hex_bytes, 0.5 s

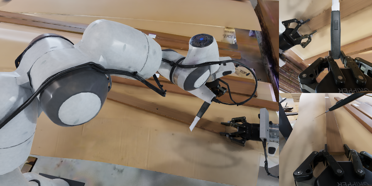R 385 789 346, -84 44 31, 35 0 94, 49. L 321 664 457, 41 91 4, -64 25 73, 28. Camera 812, -1 82 58, 100 1 0

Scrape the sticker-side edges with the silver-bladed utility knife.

800800800800800800E6C8EA6EB7C18678E1C55FFD
